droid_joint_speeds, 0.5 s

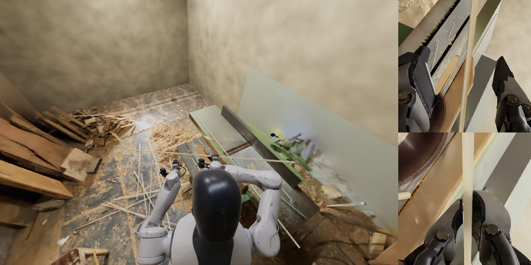R joints 17 -61 -14 -104 -54 -2 78, 565 -109 132, 82 -12 -55, 56 4 83, 9. L joints 64 -73 -68 -114 -60 42 54, 556 188 93, 90 0 -44, 43 22 88, 55. Camera -103 67 1113, 69 -5 -72, -4 -100 2

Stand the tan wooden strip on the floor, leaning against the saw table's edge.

[0.12, -0.24, -0.20, 0.00, -0.13, 0.01, -0.02, 1.00, -0.02, 0.00, 0.13, -0.01, -0.10, -0.09, 0.16, 0.55]
